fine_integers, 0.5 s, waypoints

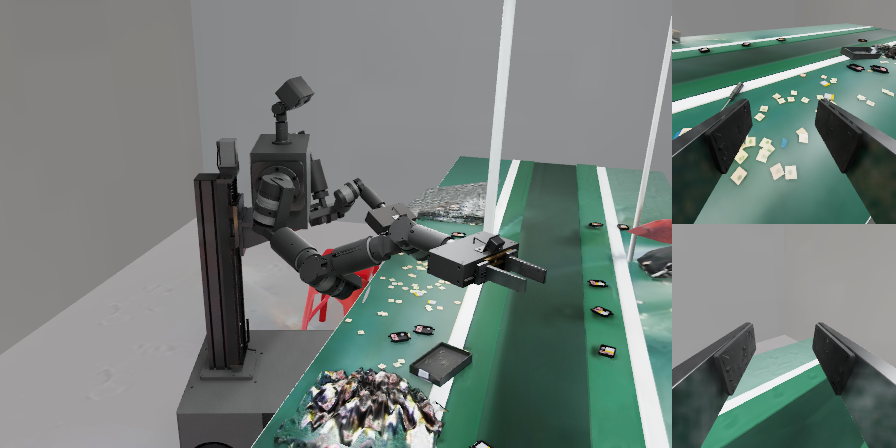R 568 -1003 391, 63 -78 0, -78 -63 -1, 49. L 496 -104 99, 56 -71 -42, -78 -62 1, 53. Base. Head -21 47. Camera 242 -1917 824, 0 94 -34, 100 0 0
56803,-100268,39097,16816,-8149,16952,4851,49603,-10375,9929,20850,-9928,13226,5333,0,0,0,-3591,8180

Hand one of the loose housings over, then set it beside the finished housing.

56559,-100465,38895,16823,-8137,16941,4777,49603,-10375,9930,20861,-9914,13218,5209,351,-42,49,-3585,8167
